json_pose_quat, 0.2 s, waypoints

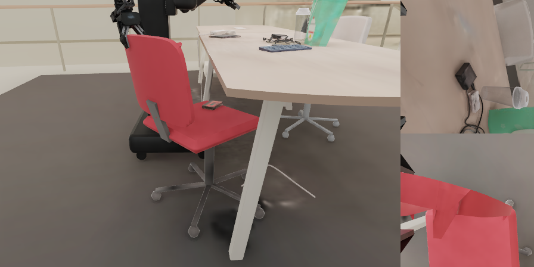R -228 -732 74, 23 -23 -95, 80 59 5, 65. L 360 431 204, 75 -31 -58, -39 -92 -1, 107. Camera 17 -1898 202, 1 91 -41, 100 -2 -1
{"right": {"position": [-0.228, -0.732, 0.074], "rotation": [0.155, 0.448, 0.879, -0.050], "gripper": 0.065}, "left": {"position": [0.360, 0.431, 0.204], "rotation": [0.084, 0.871, -0.179, 0.450], "gripper": 0.107}}

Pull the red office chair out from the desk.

{"right": {"position": [-0.271, -0.716, 0.074], "rotation": [0.146, 0.446, 0.881, -0.055], "gripper": 0.026}}
